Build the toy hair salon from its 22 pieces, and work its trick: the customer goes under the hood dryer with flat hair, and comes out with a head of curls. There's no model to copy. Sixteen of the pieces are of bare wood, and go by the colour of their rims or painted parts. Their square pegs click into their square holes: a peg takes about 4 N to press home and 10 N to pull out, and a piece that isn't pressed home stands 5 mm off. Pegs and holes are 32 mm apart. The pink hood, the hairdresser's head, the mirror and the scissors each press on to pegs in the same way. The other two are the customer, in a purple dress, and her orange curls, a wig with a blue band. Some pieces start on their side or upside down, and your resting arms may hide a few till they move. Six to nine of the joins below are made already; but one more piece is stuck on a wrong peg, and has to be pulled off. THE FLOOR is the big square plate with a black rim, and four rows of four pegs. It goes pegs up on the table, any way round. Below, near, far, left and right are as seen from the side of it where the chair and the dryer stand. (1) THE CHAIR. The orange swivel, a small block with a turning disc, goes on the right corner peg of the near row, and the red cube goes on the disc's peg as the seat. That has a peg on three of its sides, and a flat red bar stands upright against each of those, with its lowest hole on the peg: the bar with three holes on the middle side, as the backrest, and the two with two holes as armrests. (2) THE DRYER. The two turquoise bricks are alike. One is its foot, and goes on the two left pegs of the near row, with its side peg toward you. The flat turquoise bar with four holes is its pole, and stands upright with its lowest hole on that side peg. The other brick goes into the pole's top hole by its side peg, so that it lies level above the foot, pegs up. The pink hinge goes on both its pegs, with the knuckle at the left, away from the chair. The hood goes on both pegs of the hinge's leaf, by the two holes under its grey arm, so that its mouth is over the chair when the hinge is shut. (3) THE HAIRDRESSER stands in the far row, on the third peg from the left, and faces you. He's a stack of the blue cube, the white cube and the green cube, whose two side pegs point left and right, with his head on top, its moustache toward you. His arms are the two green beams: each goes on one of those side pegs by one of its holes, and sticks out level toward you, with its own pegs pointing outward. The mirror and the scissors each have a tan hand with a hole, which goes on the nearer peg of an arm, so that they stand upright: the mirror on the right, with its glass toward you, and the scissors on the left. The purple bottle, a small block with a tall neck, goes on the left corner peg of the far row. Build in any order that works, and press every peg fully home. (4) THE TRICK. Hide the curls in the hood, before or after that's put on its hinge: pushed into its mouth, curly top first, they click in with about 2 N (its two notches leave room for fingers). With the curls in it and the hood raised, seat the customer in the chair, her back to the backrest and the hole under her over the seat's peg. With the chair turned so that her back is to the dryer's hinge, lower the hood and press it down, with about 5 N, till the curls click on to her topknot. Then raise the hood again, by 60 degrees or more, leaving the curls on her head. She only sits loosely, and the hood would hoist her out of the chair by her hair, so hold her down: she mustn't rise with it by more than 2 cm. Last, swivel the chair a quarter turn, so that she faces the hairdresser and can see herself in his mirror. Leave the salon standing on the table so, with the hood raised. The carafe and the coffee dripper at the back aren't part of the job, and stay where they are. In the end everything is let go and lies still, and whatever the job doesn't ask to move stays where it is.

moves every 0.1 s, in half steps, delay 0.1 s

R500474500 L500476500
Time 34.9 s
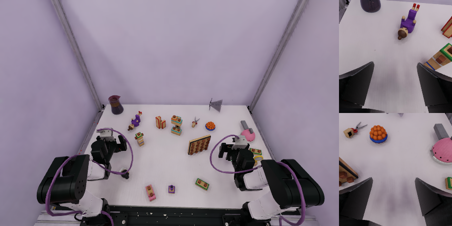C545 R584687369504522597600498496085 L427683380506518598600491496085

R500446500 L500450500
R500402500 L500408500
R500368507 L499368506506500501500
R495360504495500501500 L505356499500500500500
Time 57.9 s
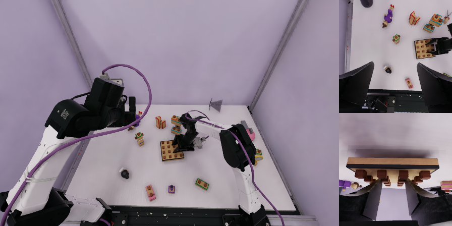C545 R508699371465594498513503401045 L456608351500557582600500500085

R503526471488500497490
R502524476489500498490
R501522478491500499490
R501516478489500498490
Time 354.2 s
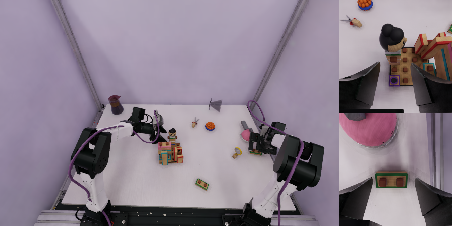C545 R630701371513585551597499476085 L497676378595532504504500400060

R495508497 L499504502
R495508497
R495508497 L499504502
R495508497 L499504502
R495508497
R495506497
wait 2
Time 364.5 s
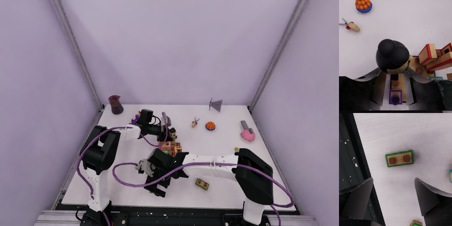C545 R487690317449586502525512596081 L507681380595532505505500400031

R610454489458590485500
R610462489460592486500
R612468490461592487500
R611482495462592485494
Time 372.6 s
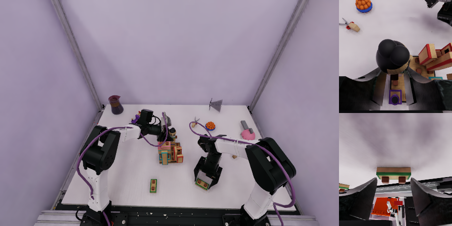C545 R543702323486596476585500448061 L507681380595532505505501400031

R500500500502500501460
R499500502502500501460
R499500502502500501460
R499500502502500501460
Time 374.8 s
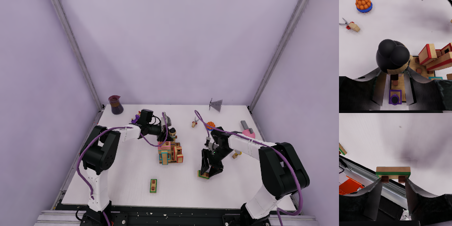C545 R545694333452587490588548499044 L507681380595532505505501400031

R458466577571438553490
R455464587572440551490
R450464596575440550490
R447462601578442549490
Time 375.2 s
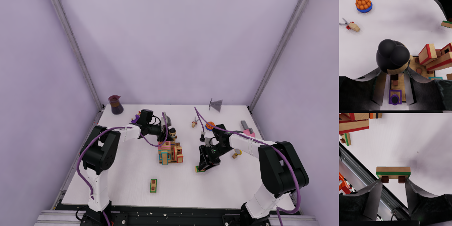C545 R541692340438578497573559534044 L507681380595532505505501400031

R446460603580444549490
R447458601580444549490
R448456602583446548490
R449454600584448546490
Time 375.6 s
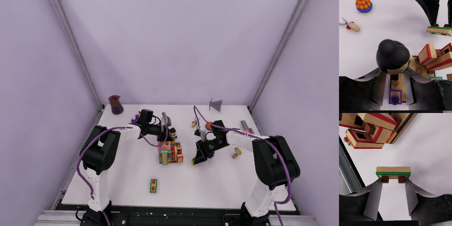C545 R536692351425566501551556566044 L507681380595532505505501400031

R451452594582450545490
R453450590581452544490
R456448585577456542490
R460448578574460540490
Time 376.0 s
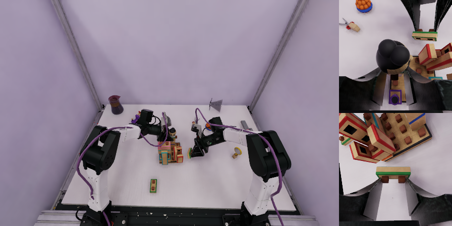C545 R530691362416554503528539588044 L507681380595532505505501400031

R465446570569464537490
R468442564564466537490
R473434558555466536490
R476428553547468534490
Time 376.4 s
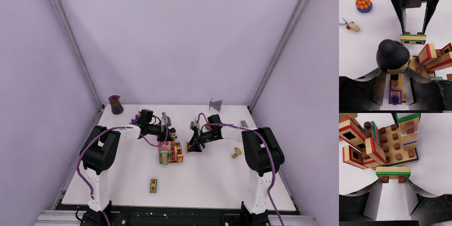C545 R527689370410543502511518598044 L507681380595532505505501400031

R467432537536474530490
R459444516523480525490
R457458498512484519490
R456464500512488516490
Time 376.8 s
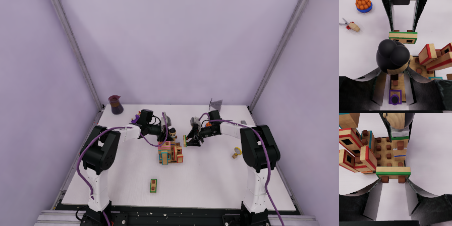C545 R525685377407536500502505600044 L507681380595532505505501400031

R461466500510488515490
R468466503508490514490
R478468501506492513490
R482470503506492513490
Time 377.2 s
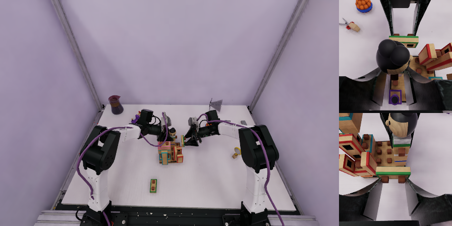C545 R522684376406535499500503600044 L507681380595532505505501400031

R482468503508492514490
R482468503508492514490
R483468502506492513490
R483470502506492513490
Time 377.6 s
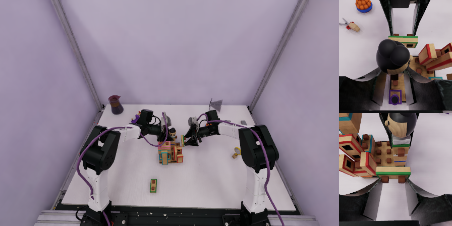C545 R522684377406535499500503600044 L507681380595532505505501400031

R484470500506492513490
R484470500506492513490
R484470500506492513490
R484470500506492513490
R484470500506492513490
R484472500505492512490
R486476501504494509490
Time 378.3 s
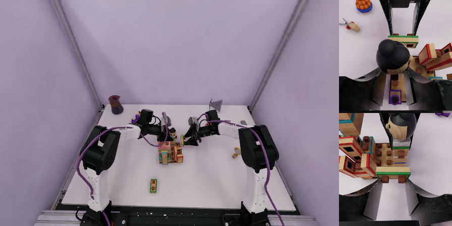C545 R521683376405532498499502600044 L507681380595532505505501400031

R490482501504496505490
R492488502
R495490501
R496490502
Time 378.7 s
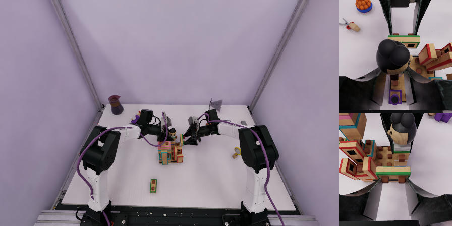C545 R520682376405530497497502600044 L507681380595532505505501400031

R496490502
R496490502
R496490502
R496490502
R496490502
R496490502
R497492501
R498496499
hold
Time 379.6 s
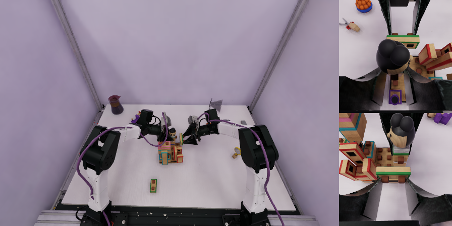C545 R520681377405530497497501600044 L507681380595532505505501400031

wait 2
R496498500501498498490 L499506497497500501490
R491496499500498496490 L498512496495498501490
R489496498500498493490 L496514495494498503490
R490502497500500493490 L494520494494498503490
R493510496498502492490 L492524493491496504490
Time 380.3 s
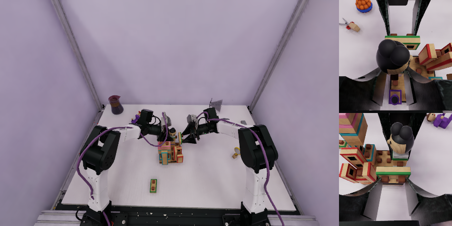C545 R517679377405530496495499600044 L507681380595532505505501400031

R497514498498504492490 L493524492491496504490
R497514501498504492490 L495524493491498504490
R501514503498504492490 L495524493493498505490
R502514504498504492490 L493524492493498505490
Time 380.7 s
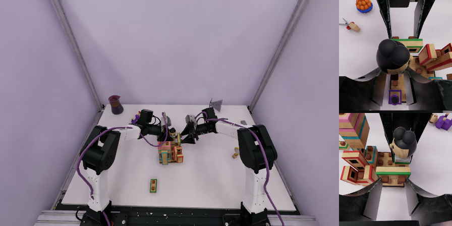C545 R516678376405530494494499600044 L507681380595532506506501400031

R502514504499504495490 L495524493490498506490
R502514504499504495490 L493524492490498506490
R503514502499504495490 L493524492490498506490
R503514502499504495490 L493524492490498506490
R502514504497504494490 L495524493490498506490
R502514504499504495490 L495524493490498506490
R502514504499504495490 L495524493491498504490
R502514501499504495490 L495524493493498505490
R502514504499504495490 L495524493493498505490
R503514502500504493490 L495524493493498505490
R503514502500504493490 L493524492491498504490
R503514502500504493490 L493524492491498504490
R503514502500504493490 L495524493493498505490
R503514502500504493490 L496524491493498505490
R503514502500504493490 L495524493493498505490
R503512502499504495490 L492524493493496505490
R502510501 L492524493493496505490
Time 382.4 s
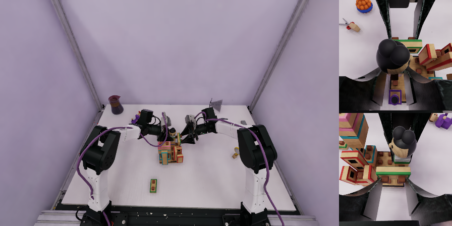C545 R516679376405531495495499600044 L507681380595532506506501400031

R503508499 L493524492493498505490
R503508499 L493524492492498507490
R503506499 L492524493492496507490
R503506499 L493524492492498507490
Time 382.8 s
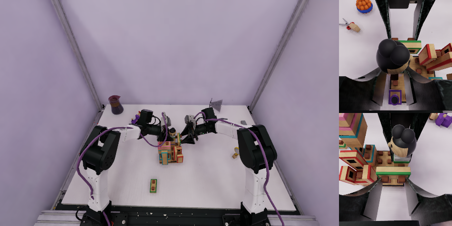C545 R516679377405532496495500600044 L507681380595531506506501400031

R503506499 L492524493492498507490
R503506499 L492524493492496507490
R503508499 L492524493492496507490
R504510498499502497490 L495524493492498507490
R504510498 L492524493492498507490
R504512498 L492524493492496507490
R504510498 L492524493492496507490
R503510499 L492524493492498507490
R501508498 L492524493492496507490
R501508498 L492524493492496507490
R498508499 L495524493492498507490
R497508498 L492524493492496507490
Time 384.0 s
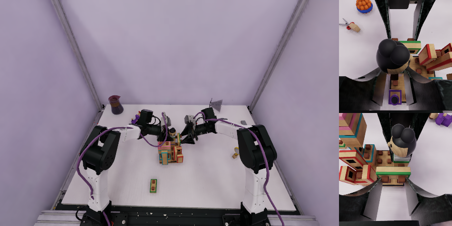C545 R516680377406533496496500600044 L507681380595531506506501400031

R494508499 L492524493492496507490
R490508497 L492524493492496507490
R488506497500498500490 L492524493492496507490
R489504496 L492524493492496507490
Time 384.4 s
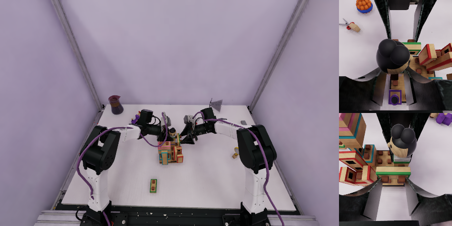C545 R515680376406534496496500600044 L507681380595531506506501400031

R495504497 L492522493492496507490
R497504498 L492522493492498507490
R497504498 L492522493492498507490
R497504498 L492522493493496505490
R497504498 L492522493492498507490
R497504498 L492522493492498507490
R497504498 L492522493492498507490
R497504498 L494522494492498507490
R497504498 L495522493492498507490
R497504498 L494522494492498507490
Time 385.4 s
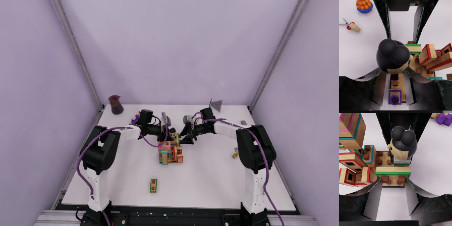C545 R514680376406534496496500600044 L507681380595531506506501400031

R497504498 L492522493492498507490
R497502498 L492522493492498507490
R499502497 L494522494492498507490
R499502497 L495522493492498507490
R499504497 L494522494492498507490
R499504497 L492522493492498507490
R499504497 L492522493492498507490
R499502497 L492522493492498507490
R499502497 L494522494492498507490
R499502497 L494522494492498507490
R499504497 L495522493492498507490
R499504497 L494522494492498507490
L492522493492498507490
R499502497 L492522493492496507490
L494522494492498507490
R491500495501496505490 L498522492493500505490
R482498494504494509490 L501520491493500505490
R482498494504494509490 L502520489493500505490
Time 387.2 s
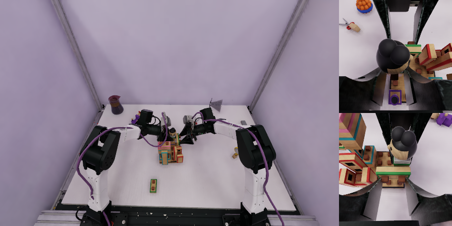C545 R514680376406533495495500600044 L507681380595531506506501400031

R480494491503494506490 L502518489494500503490
R478492490503492506490 L504516489494502503490
R477490487503492506490 L507514488494502503490
R472488484505490507490 L508514486495504501490
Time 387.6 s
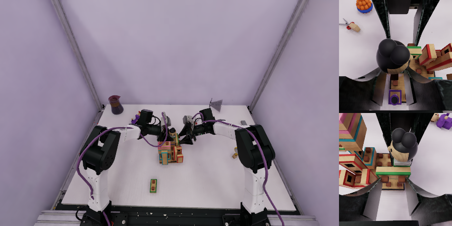C545 R513680376405531495495500600045 L507681380595531506506500400031

R469486482505488507490 L511512485496504502490
R467484481507488508490 L511512485496506502490
R467484481507488508490 L511510485496504502490
R469484482505488507490 L511512485496504502490
R469484482507488508490 L511512485496504502490
R469484482507488508490 L511512485496504502490
R469484482507488508490 L511510485496504502490
R467484481507488508490 L511512485496504502490
R469484482507488508490 L511510485496504502490
R469484482507488508490 L511512485496504502490
R476490486506492506490 L507516488494504503490
R483492490504494505490 L504518489494502503490
R487496490502496504490 L503520490493502505490
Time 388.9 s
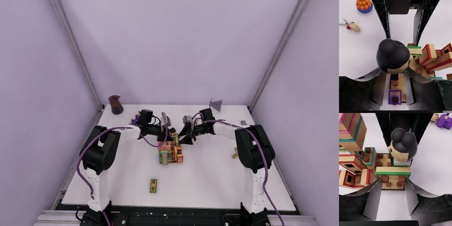C545 R513680376405531495495501600045 L507681380595531506506500400031

R487496490502496504490 L503520490493502505490
R492498493502496501490 L502522489493500505490
R498500496503498499490 L501522491492500507490
R501504498501500498490 L498524492492500507490
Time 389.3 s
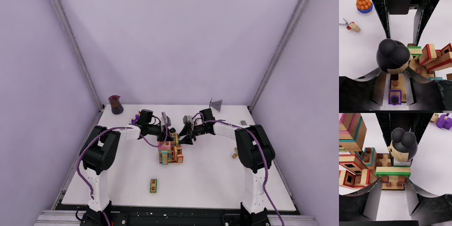C545 R513680376405530495495500600045 L507681380595531506506500400031

R506506501500502496490 L497526494492498507490
R506506501 L495526493492498507490
R506506501 L497526494492498507490
R506506501 L497526494492498507490
R506506501 L497526494492498507490
R504506500 L498526492492498507490
R506506501 L497526494492498507490
R506506501 L495526493492498507490
R506506501 L497526494492498507490
R504506500 L497526494492498507490
R507506504503502495490 L497526494492498507490
R509506508503504495490 L497526494492498507490
R511506509504504493490 L498526492492498507490
R515506511504506493490 L497526494492498507490
R515506511504506493490 L497526494492498507490
R515506511504506493490 L497526494492498507490
R515506511504506493490 L497526494492498507490
R515506511504506493490 L498526492492498507490
R515506511504506493490 L497526494492498507490
R515506511504506493490 L497526494492498507490
R515506511504506493490 L497526494492498507490
R515506511504506493490 L497526494492498507490
R519506511501506494490 L497526494492498507490
R525504512501508494490 L497526494492498507490
R530504512500510493490 L497526494492498507490
R534502513500510493490 L497526494492498507490
R538502515498512492490 L497526494492498507490
R535502511498510492490 L495526493492498507490
R535502511498510492490 L497526494492498507490
R533502510498510492490 L497526494492498507490
R533502510498510492490 L497526494492498507490
R533502510498510492490 L497526494492498507490
R533502510498510492490 L497526494492498507490
R532502512498510492490 L497526494492498507490
R533502510498510492490 L497526494492498507490
R532502512497510494490 L497526494492498507490
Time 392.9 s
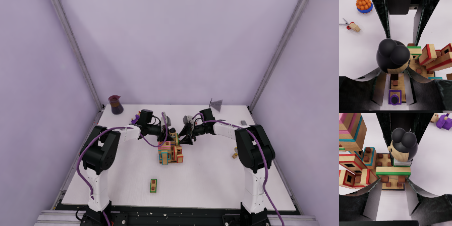C545 R513680376405530495494500600045 L507681380595531506506500400031

R532502512497510494490 L495526493492498507490
R532502512497510494490 L495526493492498507490
R532502512497510494490 L497526494492498507490
R532502512497510494490 L495526493492498507490
R531502511497510494490 L495526493492498507490
R532502509495510493490 L495526493492498507490
R531502511497510494490 L495526493492498507490
R532502512497510494490 L495526493492498507490
R532502512497510494490 L497526494492498507490
R532502512497510494490 L495526493492498507490
R531502511497510494490 L495526493492498507490
R532502512495510493490 L495526493492498507490
R531502511495510493490 L495526493492498507490
R531502511497510494490 L497526494492498507490
R532502512497510494490 L495526493492498507490
R532502512497510494490 L495526493492498507490
R527502509497508494490 L504496498501502498490
R522502506499508495490 L510464503509506489490
R519500507499506495490 L510466503509504489516
R518502506499506495490 L510468503508504491516
R518500506499506495490 L510468503508506491515
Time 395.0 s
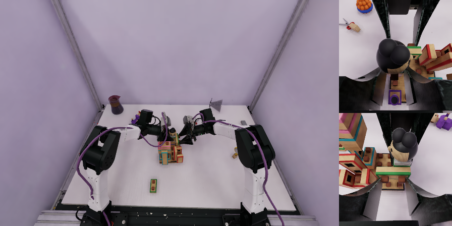C545 R513680376405530495494499600045 L507681380595531506506501400037

R518502506499506495490 L508468502508506491500
R518500506499506495490 L495464501507502492500
R518502506499506495490 L482458499505498491500
R518500506499506495490 L455446497504490493500
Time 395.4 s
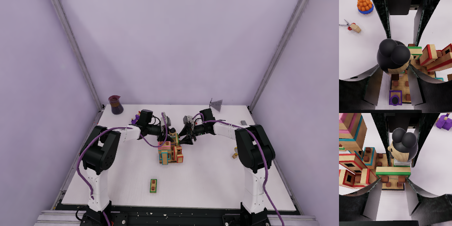C545 R513680376405530495494499600045 L507682380595531506506501400046

R518502506499506495490 L434426499506482494500
R518502506499506495490 L416386498504478500500
R518502506499506495490 L408366487497478510500
R518502506499506495490 L416356466483486522509
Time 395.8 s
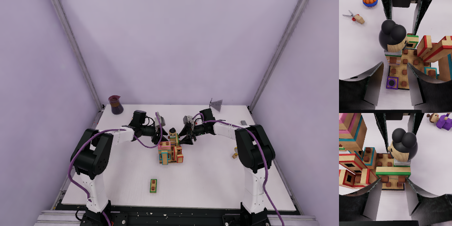C545 R513680376405530495494500600045 L497677378594532514515499401046

R518500506499506495490 L423358449471492534509
R518502506499506495490 L429376422460498549511
R518502506499506495490 L430402388450502559505
R518500506499506495490 L437446353446506570508
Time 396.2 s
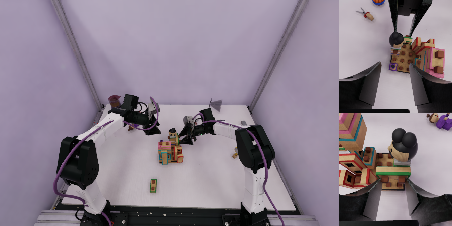C545 R513680376405530495494500600045 L488655377587547516521495402057

R518502506499506495490 L448474329446510577505
R518502506499506495490 L466514319454512584507
R518502506499506495490 L472538320464512587500
R518500506499506495490 L472554341477512588507
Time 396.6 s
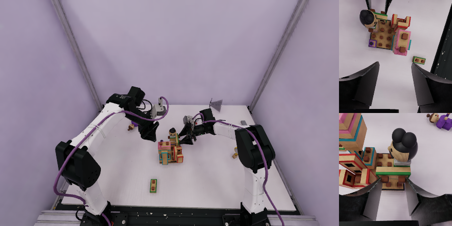C545 R513680376405530495494500600045 L484651357565576500520483403064

R518500506499506495490 L469554362491510585500
R518502506499506495490 L467564389503510580500
R518502506499506495490 L469572413508512574500
R516500505499506495490 L474578437513512565500
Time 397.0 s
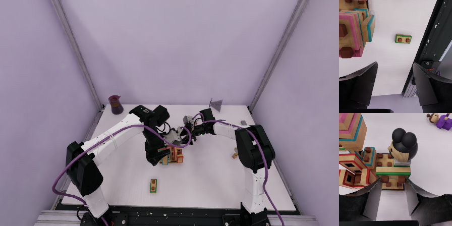C545 R513680376405530495494500600045 L484663334526596486513482403070

R518502506499506495490 L479582456515512557500
R518502506499506495490 L487584470517510551500
R518502506499506495490 L494584478518510545500
R518500506499506495490 L500574484519510536500
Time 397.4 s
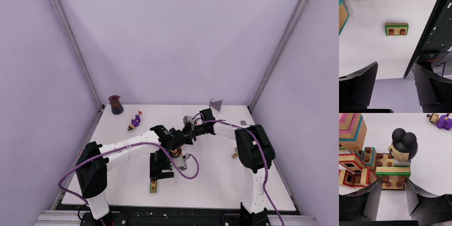C545 R513680376405530495494500600045 L482677324494599489506490401070

R516500505499506495490 L502564485520512530500
R516500505499506495490 L501554491518508522500
R515500506500506496490 L500548496514504515500
R515500506500506496490 L498538503510500506500
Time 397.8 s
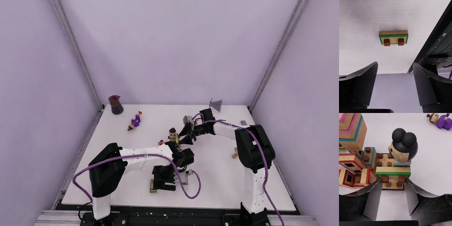C545 R513680376405530495494499600045 L482689320477597497497496400070

R515500506500506496490 L498530508508496502500
R516502505499506495490 L500516507505496499500
R516502505499506495490 L501506505
R516500505499506495490
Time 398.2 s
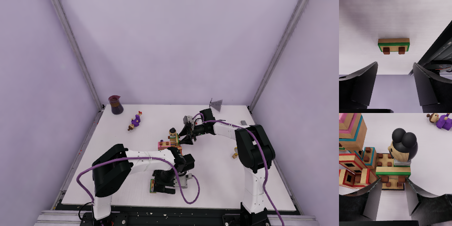C545 R513680376405530495494500600045 L481694320475597501496500400070

R515500506500506496490
R515500506500506496490 L497496501
R515500506500506496490 L497494501
R515500506499506495490 L497494501
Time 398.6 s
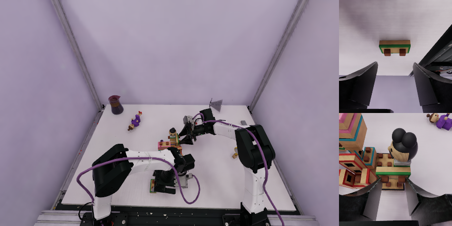C545 R514680376405530495494500600045 L482694320476597501497500400070

R515500506499506495490 L497494501
R513500505500504496490 L497494501
R510500506500504496490 L497494501
R509500505500504496490 L497494501
R509500505500504496490 L497496501
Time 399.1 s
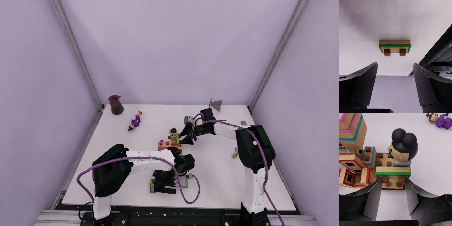C545 R514680376405530495495500600045 L482694320476597501497501400070

R509500505500504496490 L497494501
R509500505500504496490 L497496501
R509500505500504496490 L497496501
R509500505500504496490 L497496501
R509500505 L497496501
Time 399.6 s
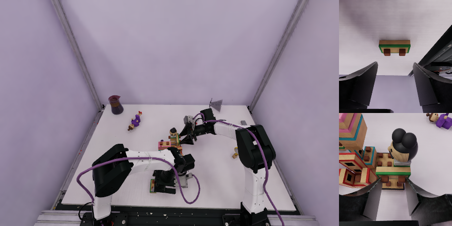C545 R514680376405531495495500600045 L482694320476597501498501400070

R506500506 L497496501
R504500505 L499496502
R502500504 L499496502
R501500503 L502496501
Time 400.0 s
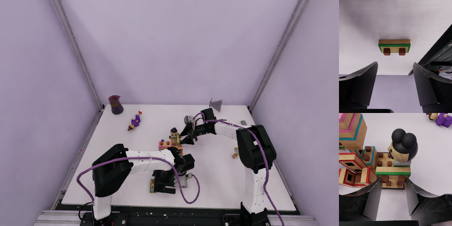C545 R515680377405531496495500600045 L481694320475597501498500400070

R501500503 L502496501
R500498504 L503496502
R501500503 L503498502
R501500503 L503498502
R501500503 L502508504
R501498503 L502518504
R500498504 L501520503
L501526503
L499528502
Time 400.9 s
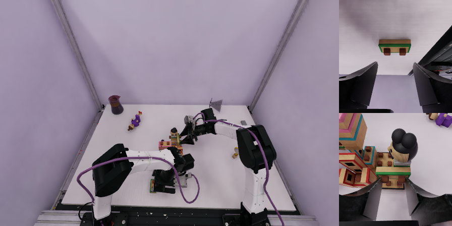C545 R515680377405532496496500600045 L481694320475597501499500400070

L499530502
L501526503
L501528503
L502528504
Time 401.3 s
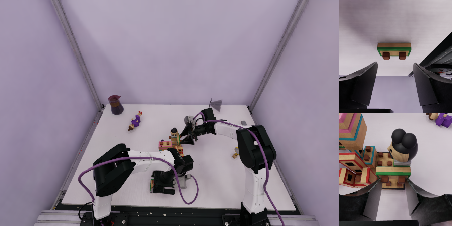C545 R515680377405532496496500600045 L480697320474597500499500400070

L501524503
L501520503
L503514502
L503512502
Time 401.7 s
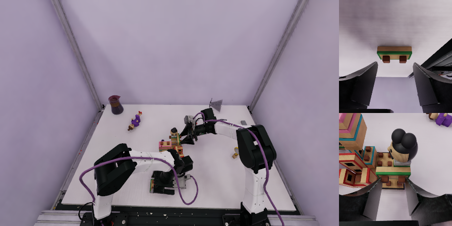C545 R515680377405532496496500600045 L480699320475597501499500400070

L502512501
L502510501
L502510501
L502510501
L502510501
L502510501
L500510500
L500508500
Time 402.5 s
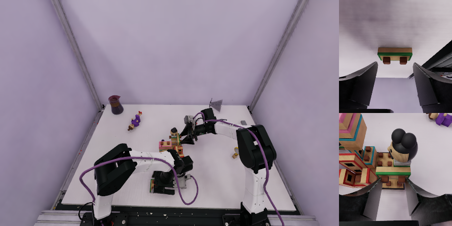C545 R515680377405532496496500600045 L480699320475597501499501400070

L500504500
hold
hold
hold
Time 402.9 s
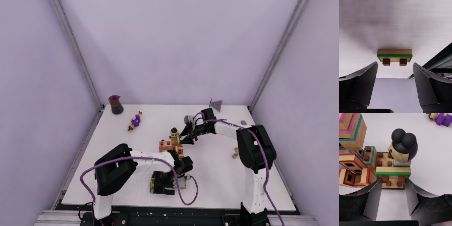C545 R515680377405532496496500600045 L480700320475597501499501400070

L499504502499502502490
L497506501500504504490
L497506501500504504493
hold
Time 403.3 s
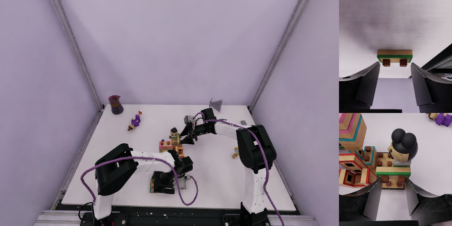C545 R515680377405532496496500600045 L480701320474597501499500400061

hold
hold
hold
hold
L503500499500502500460
